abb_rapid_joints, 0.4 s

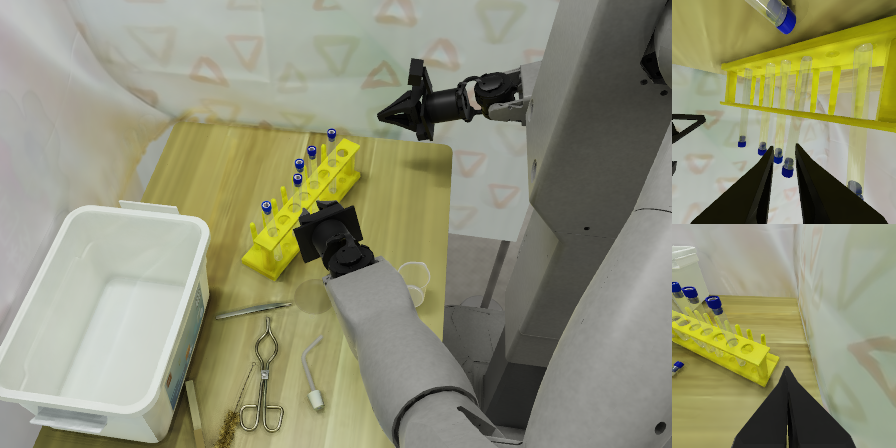R joints 45 -6 -1 126 -4 -12 -4, 354 -247 134, 93 -3 -36, -2 -100 4, 0. L joints 46 53 -94 -108 -123 6 4, 453 -9 128, 43 -82 -37, 86 50 -11, 23. Camera 318 697 1002, 8 -61 -79, -99 -13 0
T_ROB_R: MoveAbsJ [44.6,-5.8,-0.7,126.1,-3.8,-12.3,-3.6], vmax, fine, tool0;
T_ROB_R: g_MoveTo 0.0;
T_ROB_L: MoveAbsJ [45.6,52.5,-93.7,-107.7,-122.5,5.7,3.6], vmax, fine, tool0;
T_ROB_L: g_MoveTo 22.7;

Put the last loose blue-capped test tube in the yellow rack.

T_ROB_L: MoveAbsJ [43.6,49.4,-87.9,-114.1,-101.5,-20.1,23.8], vmax, fine, tool0;
T_ROB_L: g_MoveTo 32.0;
